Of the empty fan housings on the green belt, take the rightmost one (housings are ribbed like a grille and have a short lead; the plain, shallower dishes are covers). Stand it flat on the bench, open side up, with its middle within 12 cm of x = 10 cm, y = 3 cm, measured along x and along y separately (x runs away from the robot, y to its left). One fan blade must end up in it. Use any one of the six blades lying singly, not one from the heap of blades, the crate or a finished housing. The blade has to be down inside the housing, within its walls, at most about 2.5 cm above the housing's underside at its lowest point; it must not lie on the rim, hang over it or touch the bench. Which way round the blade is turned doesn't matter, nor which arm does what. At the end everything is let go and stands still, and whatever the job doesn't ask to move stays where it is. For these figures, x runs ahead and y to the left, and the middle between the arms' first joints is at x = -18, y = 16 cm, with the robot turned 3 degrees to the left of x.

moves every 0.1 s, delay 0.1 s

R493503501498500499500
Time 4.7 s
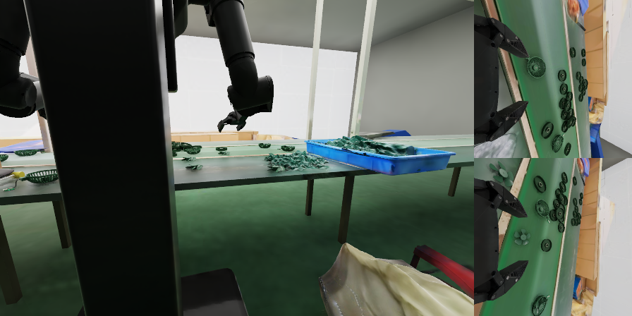C512 R489516530462557573587496549108e510479399 L330524485504562579600497497108e368479363

R487506502496500498500
R472508506494499497500e504499521
R463511508492499496500e503499530
R451516509489498495500
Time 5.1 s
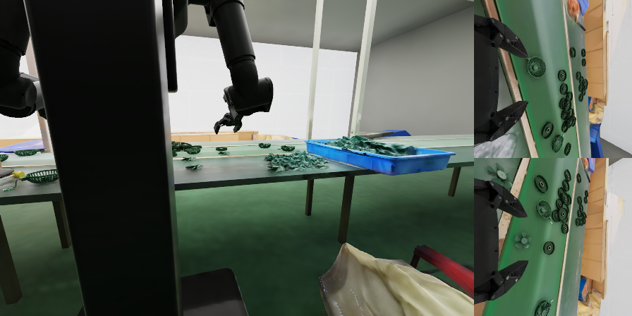C512 R480521531465565568588497548108e508479407 L330524485504562579600497497108e368479363

R443519511487498494500
R437517514487498494500
R436516514487498494500
R438517514487498494500e460483555
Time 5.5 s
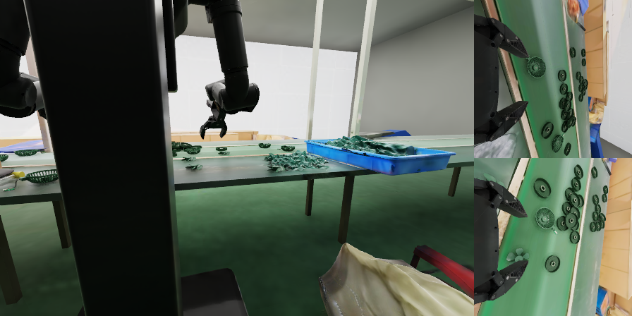C512 R458531534472581552587498549108e497476426 L330524485504562579600497497108e368479363

R441516513488498494500e458476554
R453512512490499495500
R459510509491499496500
R474506506494500497500
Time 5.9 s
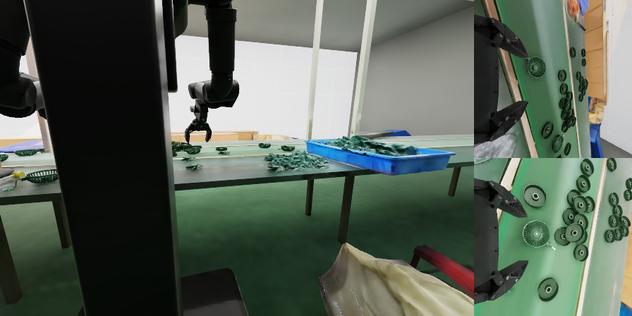C512 R439538538479590538586499550108e483469442 L330524485504562579600497497108e368479363

R482502505497500499500
R494501503
R498500501
hold
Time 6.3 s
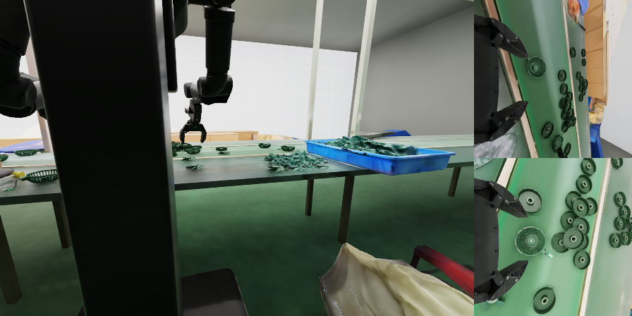C512 R435539539479591535586500550108e478464448 L330524485504562579600497497108e368479363

hold
R498507504
R497514507
R497518508
R496519509
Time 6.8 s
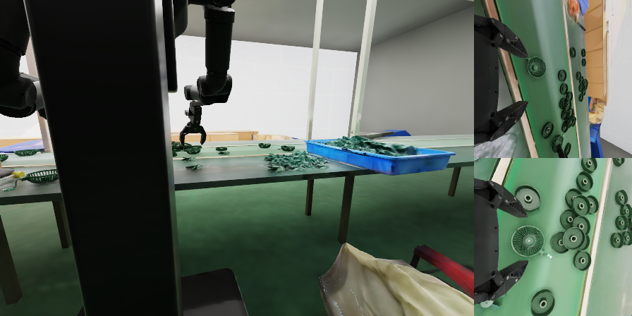C512 R434542541479591536586500550108e478463450 L330524485504562579600497497108e368479363

R498515506
R500511502
R499505501500499500494e506495507
R500502500500499500494e508495507
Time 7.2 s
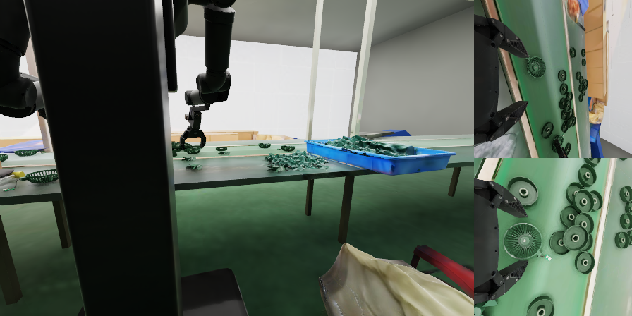C512 R432548542478591535586501551107e477460453 L330524485504562579600497497108e368479363

R504499503500500498494
R501500501500500499488
R498499500500500500488
R499500500500500501488
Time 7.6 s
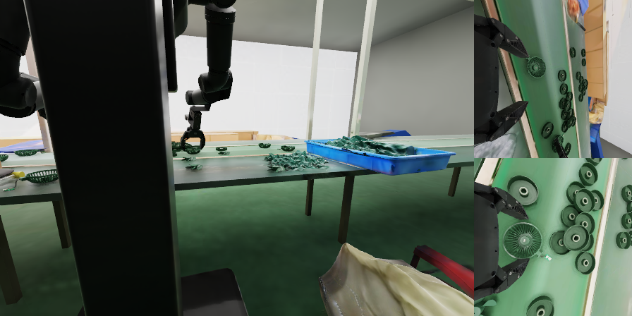C512 R433548543480591535586500551096e479459454 L330524485504562579600497497108e368479363

R500500500500500500488e504499502
R500500500500500500488
R501501500500500500488
R501501500500500500494
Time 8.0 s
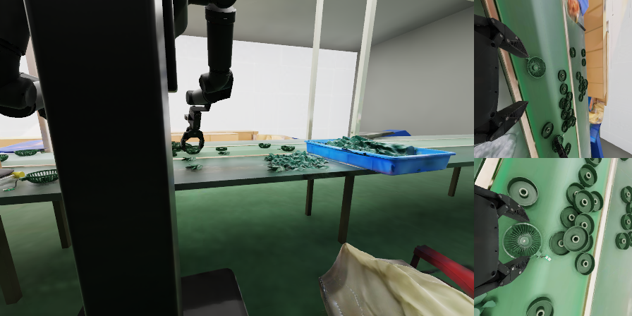C512 R433548543479591535586500551091e479459454 L330524485504562579600497497108e368479363

R500500500500500500494
R500500500500500500494
R500493498500500500504
R501485497
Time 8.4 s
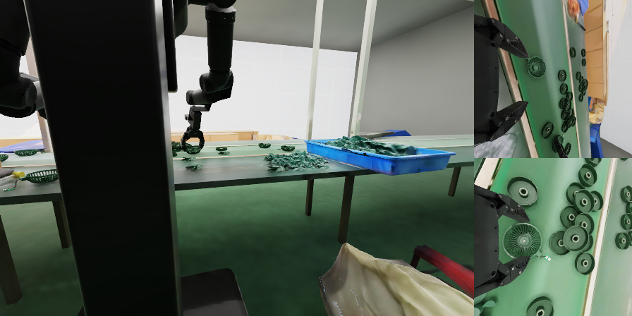C512 R433548543479591535586500551091e480459454 L330524485504562579600497497108e368479363

R502473494
R505466490
R514474475e529518483
R524485461e537525472
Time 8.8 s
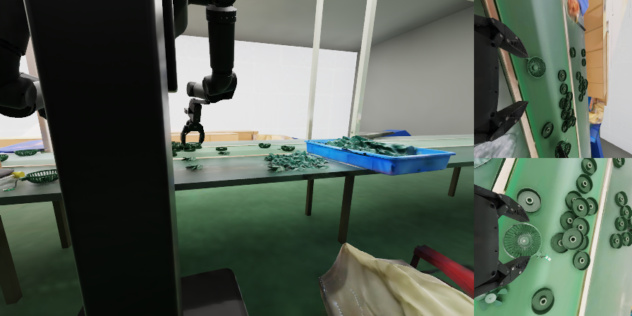C512 R434535537479591535586501551091e486464449 L330524485504562579600497497108e368479363

R535500452
R532504450
R532506448
R532505448
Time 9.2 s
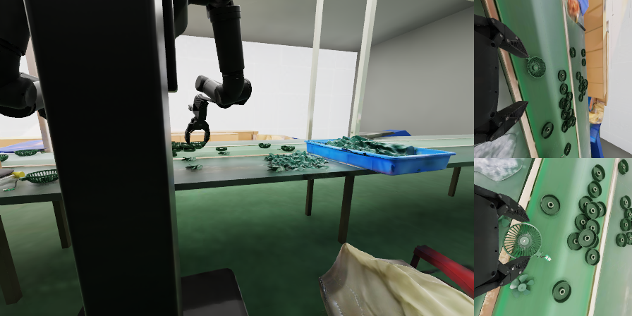C512 R447535518479591535586500551091e500473434 L330524485504562579600497497108e368479363

R534505449
R535506450
R532505451
R530504452
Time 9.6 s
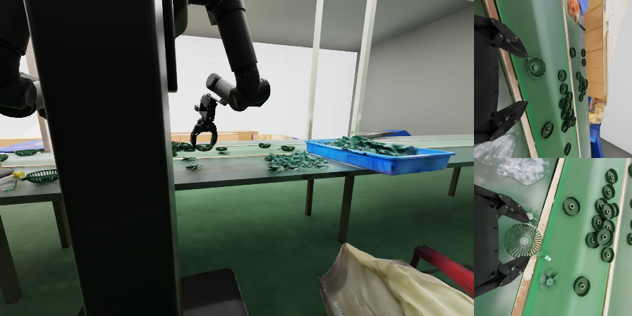C512 R459537500479591535586500551091e513476419 L330524485504562579600497497108e368479363

R525503461e538490468
R520504468e537486477
R516503480
R509501486
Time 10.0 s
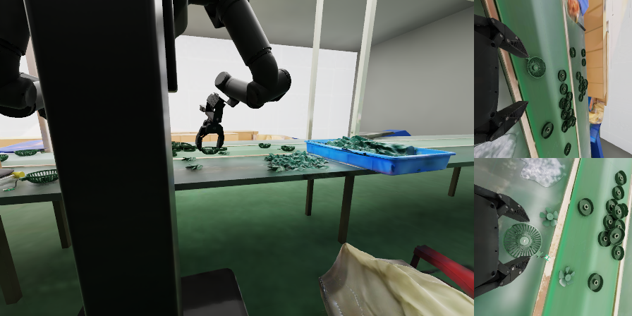C512 R469538485479591535586500551091e526473406 L330524485504562579600497497108e368479363

R503499494
Re507496502
Re506497504
hold
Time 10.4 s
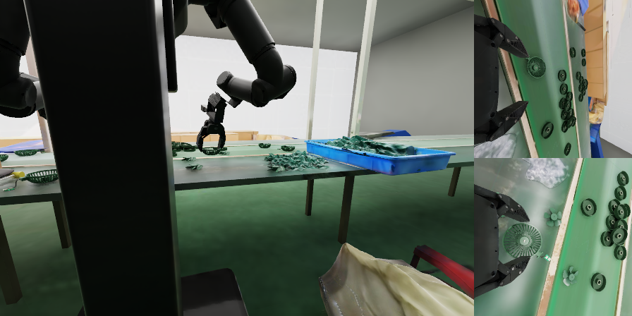C512 R470538484479591535586500551091e529472404 L330524485504562579600497497108e368479363

hold
hold
R498508501
R499517501
R500522498
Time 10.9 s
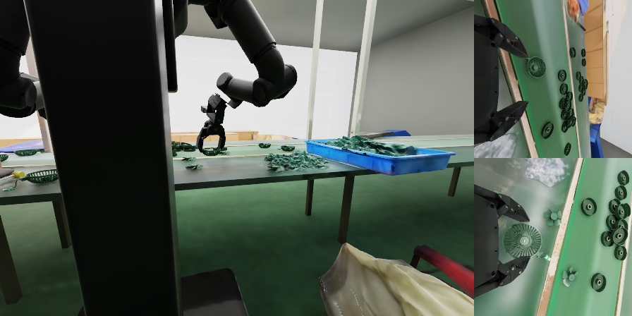C512 R469541485479591536586500551091e530471405 L330524485504562579600497497108e368479363

R500521497
R500516497e509494506
R501510498e508494506
R503505500
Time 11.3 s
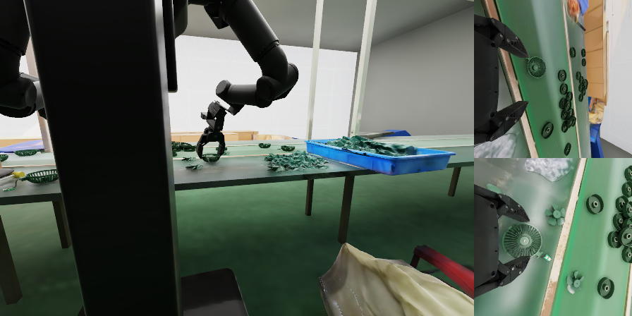C512 R469547484479591535586500551091e532469406 L330524485504562579600497497108e368479363

R501502500
R500500500500500500516
R500500500500500500516
R501500500500500500514
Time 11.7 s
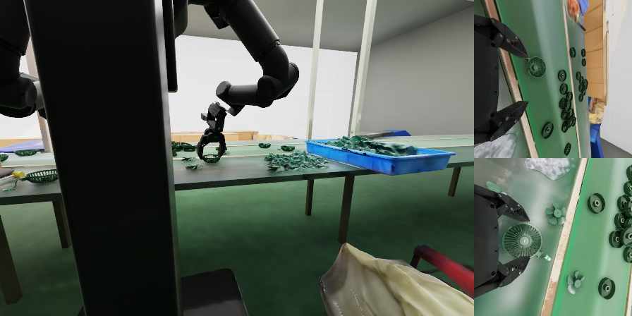C512 R469548484479591535586500551096e533469406 L330524485504562579600497497108e368479363

R501500500500500500507
hold
hold
hold
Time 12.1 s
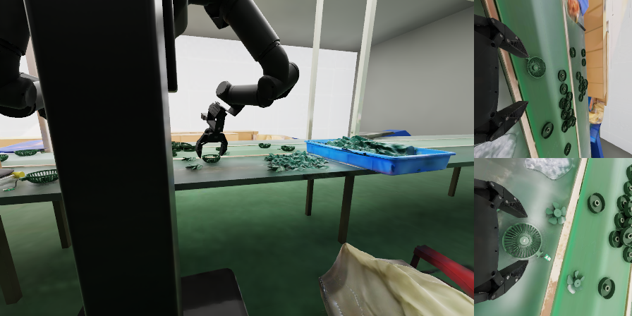C512 R469548484479591535586500551107e532469407 L330524485504562579600497497108e368479363

R500492499
R500483499
R486477505496500497500
R473476509491500495500
R449480521487501494494e434514569
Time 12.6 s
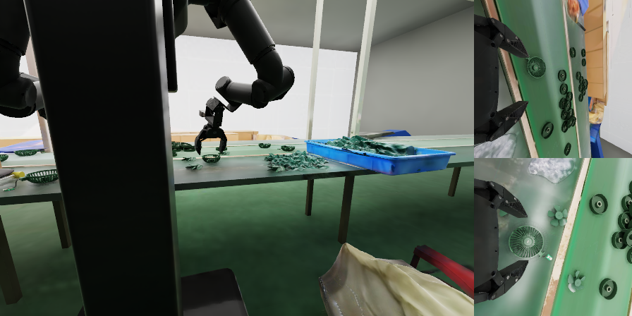C512 R465541482484595527586500552107e523472414 L330524485504562579600497497108e368479363

R442490527484501491494
R443497522481499489494e441481589
R442495521482498489488e447468588
R463493520490499491488e464469563
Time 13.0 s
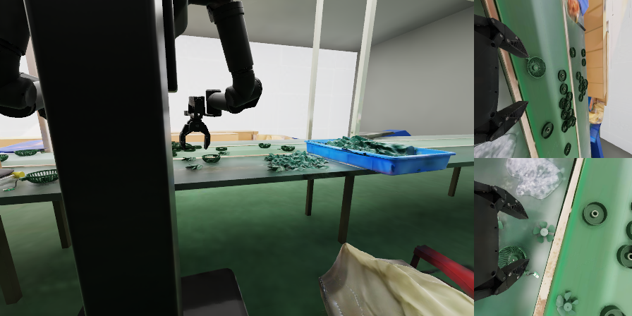C512 R444540488494600504586503550100e504471437 L330524485504562579600497497108e368479363

R481495515496499494489
R492499506498499497494
R496499502
R500499501
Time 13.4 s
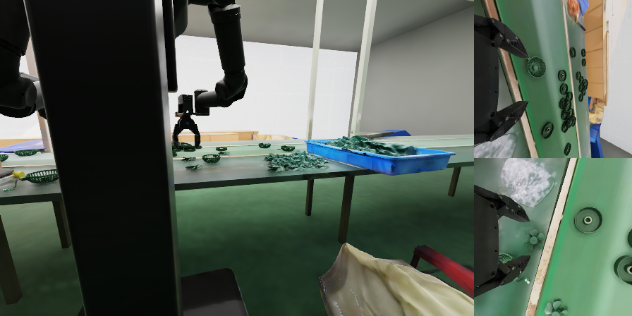C512 R439539492500600500586500551090e495465449 L330524485504562579600497497108e368479363

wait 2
R499508501
R499517501
R499522500
R499524499e504494508
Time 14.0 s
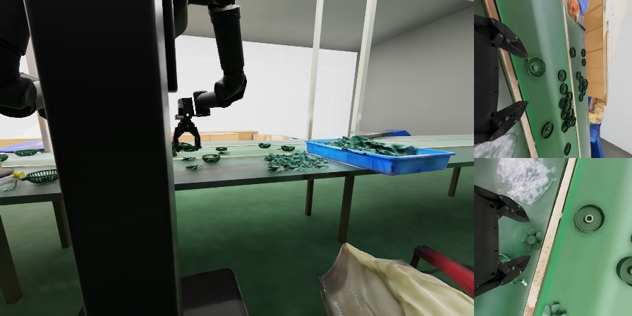C512 R439545493500600501586500551090e494464450 L330524485504562579600497497108e368479363

R499519498e507491510
R505513503
R502506502500500499494
R501501501500500500494
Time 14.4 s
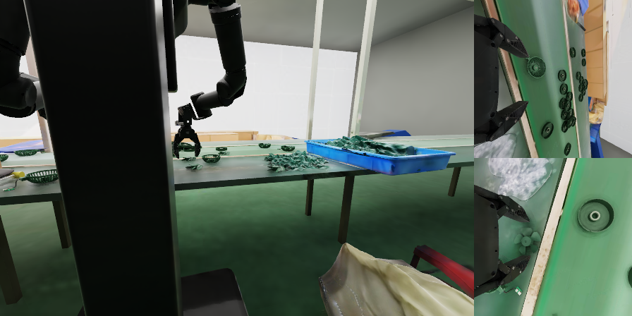C512 R440551492500600500586500551089e496462452 L330524485504562579600497497108e368479363

R499499501500500500488e506494507
R499499500500500500488e507492508
R502499502501499499488
R500499501501499500488
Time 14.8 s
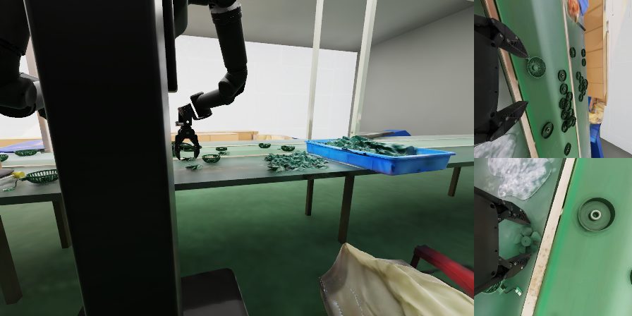C512 R440550492500600500586500551075e497461454 L330524485504562579600497497108e368479363

R499500499500500500488
R499500499500500500488
R500501499500500500488
R500501499500500500494
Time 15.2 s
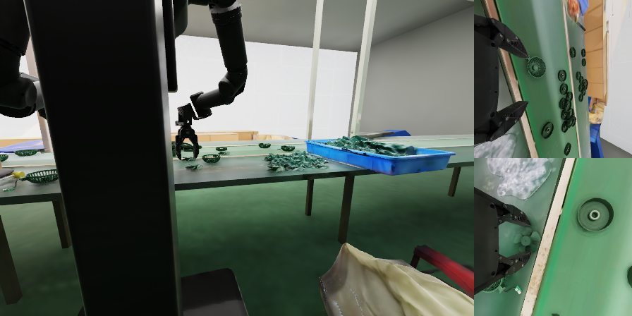C512 R439550493500600501586499551071e497461454 L330524485504562579600497497108e368479363

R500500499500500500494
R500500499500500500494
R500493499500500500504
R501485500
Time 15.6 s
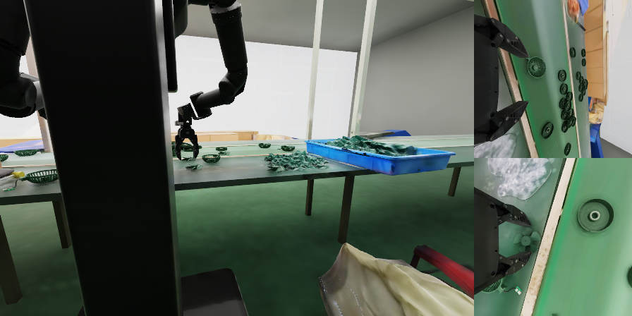C512 R439549492500600500586500551071e498461454 L330524485504562579600497497108e368479363

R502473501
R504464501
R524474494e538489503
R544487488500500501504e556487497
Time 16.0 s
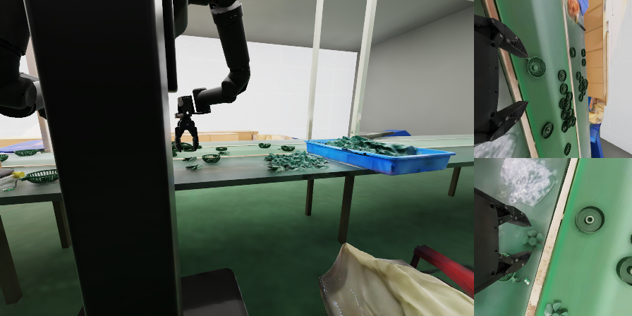C512 R441538490498600499586502551066e505459453 L330524485504562579600497497108e368479363

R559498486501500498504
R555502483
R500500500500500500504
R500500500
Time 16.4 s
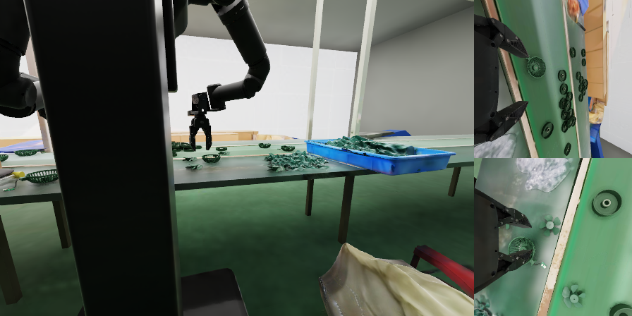C512 R459538486500600500586500551061e521456450 L330524485504562579600497497108e368479363

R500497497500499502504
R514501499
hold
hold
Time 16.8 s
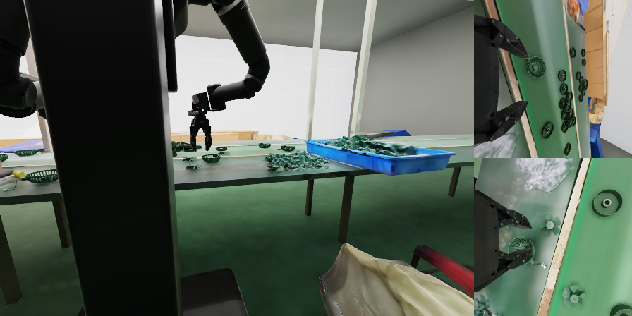C512 R459537486499600500586501551056e521456450 L330524485504562579600497497108e368479363

hold
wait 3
R493502503500498500514
R485503505500496500506
R471505509501494500519
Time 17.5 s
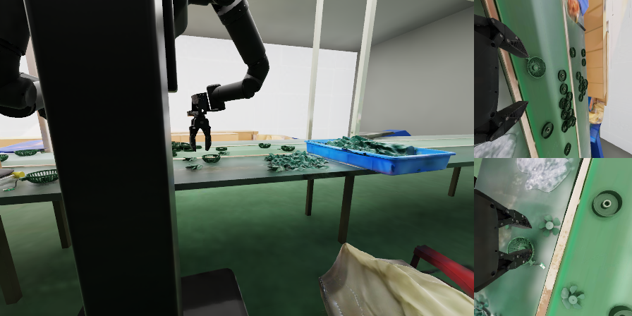C512 R456538486499600500585501553063e517456452 L330524485504562579600497497108e368479363

R463506512501491500515e464492523
R462511511500491500523e462490523
R470514515501492498517
R483519507500496499511
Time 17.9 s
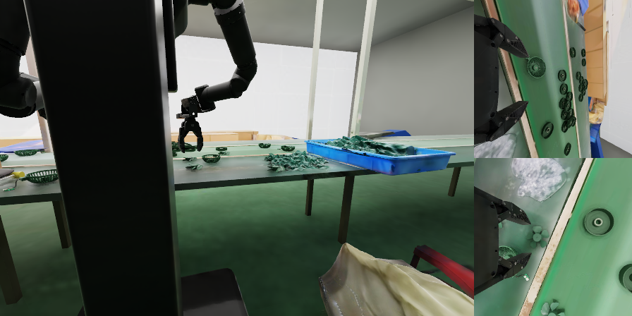C512 R444542490499600500578500562081e507455458 L330524485504562579600497497108e368479363

R494521502
R502519500
R500514498
R499507499500500500494e499496504
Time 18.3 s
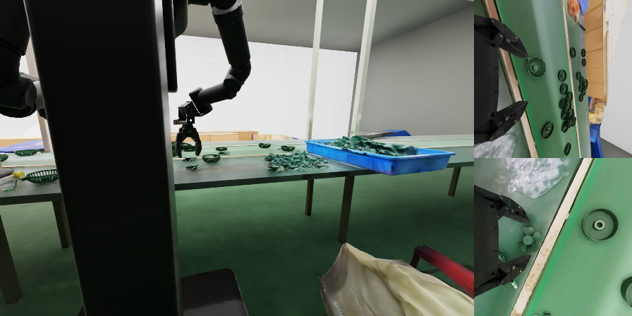C512 R441550492500600500577500564089e500455459 L330524485504562579600497497108e368479363

R500503499500500500494e501495504
R502500502501500499488
R500499502501500500488
R499499501500500500488
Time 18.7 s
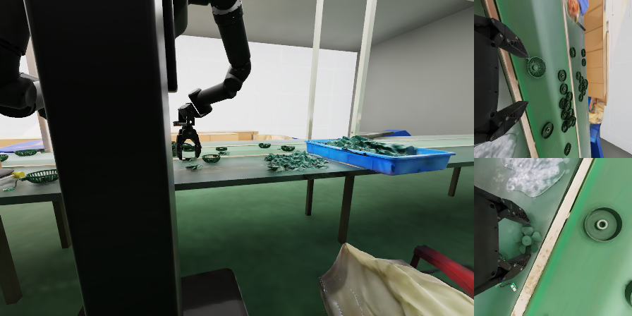C512 R441550491500600501577500564078e500454460 L330524485504562579600497497108e368479363

R500500501500500500488
R500500501500500500488
R499500500500500500488
R499500500500500500494
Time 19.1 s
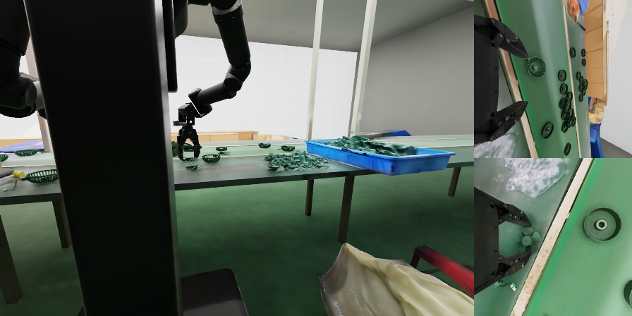C512 R441550491500600500577500564072e500454460 L330524485504562579600497497108e368479363

R499493500500500500494
R499485500500500500494
R500473501500500500504
R503464502
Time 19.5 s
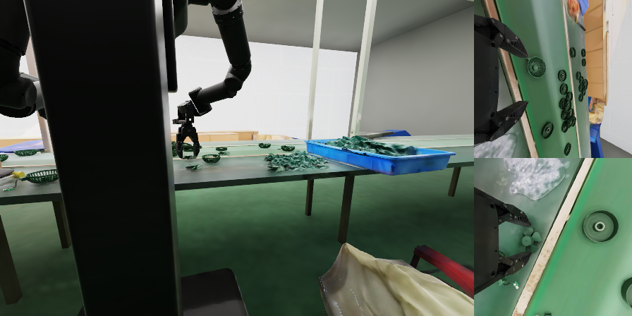C512 R441545491501600500577500564072e504453460 L330524485504562579600497497108e368479363

R521471496
R540483490
R552496484
R551502482e551489484
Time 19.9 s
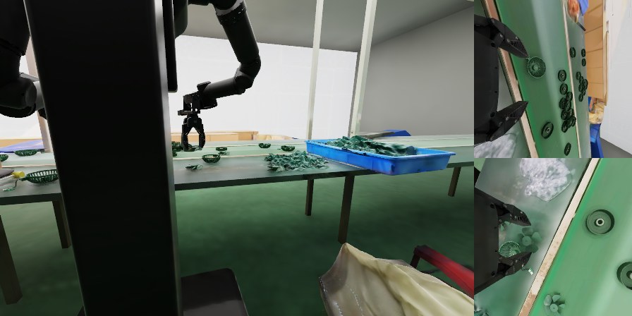C512 R454536487500600500577500564072e516450457 L330524485504562579600497497108e368479363

R544503484e543487486
R538502487
R525502490
R517501494
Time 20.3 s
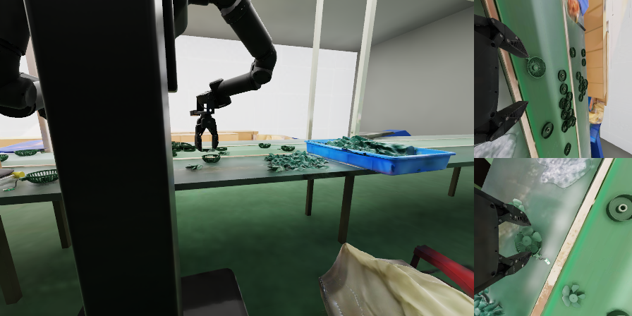C512 R468537483500600500577500564072e529447453 L330524485504562579600497497108e368479363

R507500497
R502500499
hold
hold
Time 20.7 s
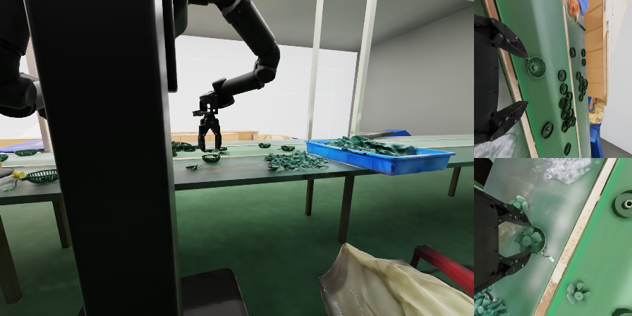C512 R471538481500600500577500564072e532447451 L330524485504562579600497497108e368479363

R501505499
R501511498
R500512497
R500509498
R500508499
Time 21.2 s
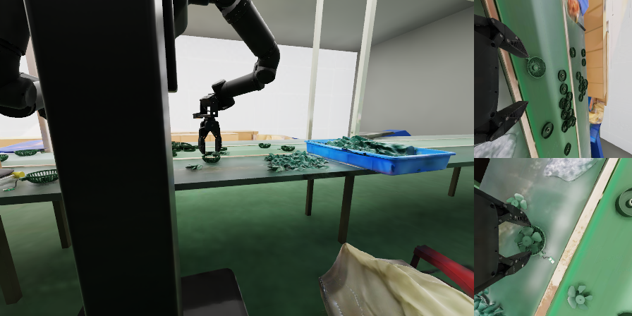C512 R471541481500600500577500564072e532448450 L330524485504562579600497497108e368479363

R500508499
R500505499
R500502499
R500501499500500500514
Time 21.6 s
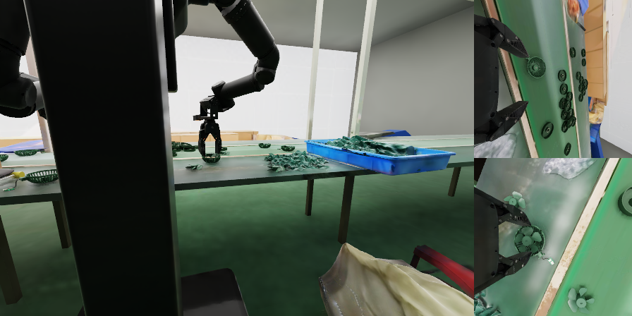C512 R471543481500600500577500564072e531448450 L330524485504562579600497497108e368479363

R500501499500500500514e502495502
R500500499500500500511e502495503
R502499501500499500505
hold
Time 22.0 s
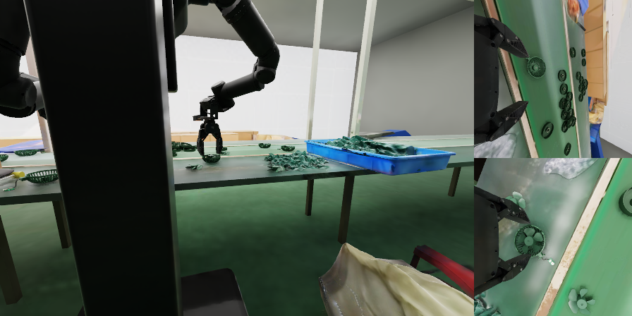C512 R471543481500600500577500564084e532448451 L330524485504562579600497497108e368479363

hold
hold
hold
hold
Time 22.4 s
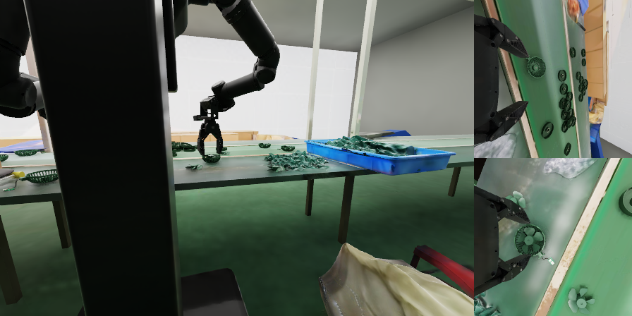C512 R471543481500600500577500564084e532447451 L330524485504562579600497497108e368479363

hold
R501492498
R503483496
R506473495
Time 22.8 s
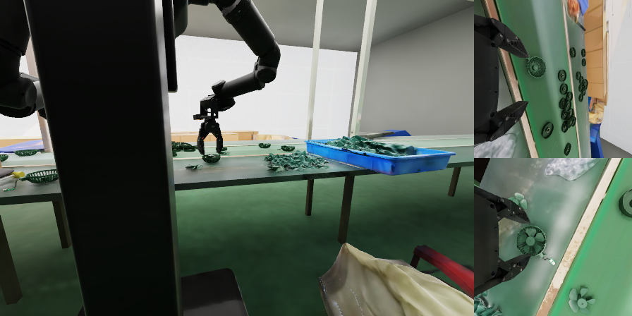C512 R471541480500600500577500564084e533446451 L330524485504562579600497497108e368479363

R507466494
R506472496
R504480498
R502490499
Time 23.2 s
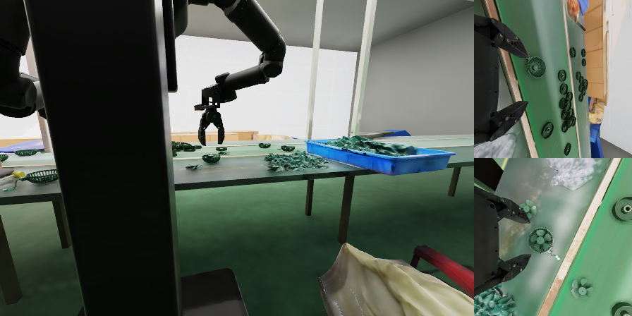C512 R474529477500600500577500564084e538441450 L330524485504562579600497497108e368479363

R500497501
hold
hold
hold
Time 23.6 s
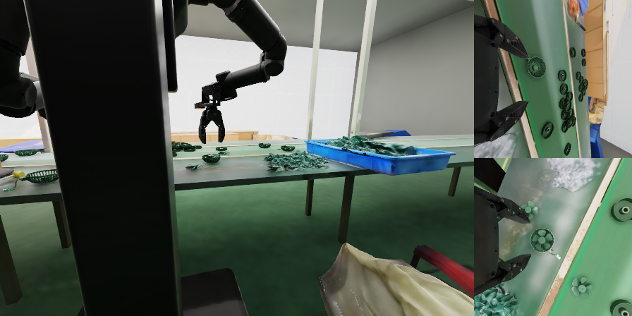C512 R474528477500600500577500564084e539440450 L330524485504562579600497497108e368479363

hold
hold
hold
hold
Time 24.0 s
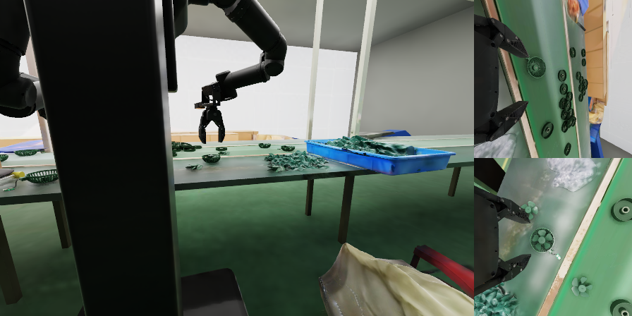C512 R474528477500600500577500564084e539440450 L330524485504562579600497497108e368479363

hold
hold
hold
hold
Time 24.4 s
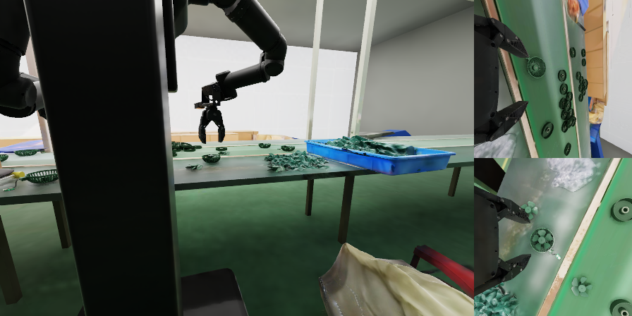C512 R474528477500600500577500564084e539440450 L330524485504562579600497497108e368479363

hold
hold
hold
hold
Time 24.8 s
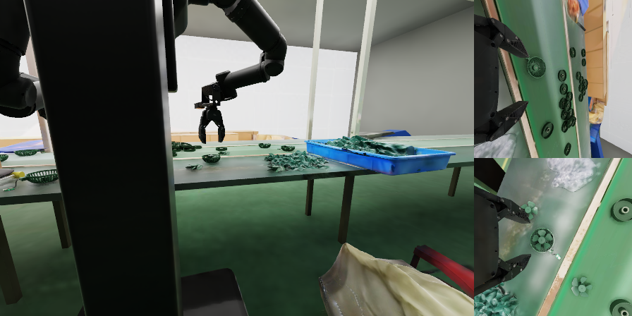C512 R474528477500600500577500564084e539440450 L330524485504562579600497497108e368479363

done
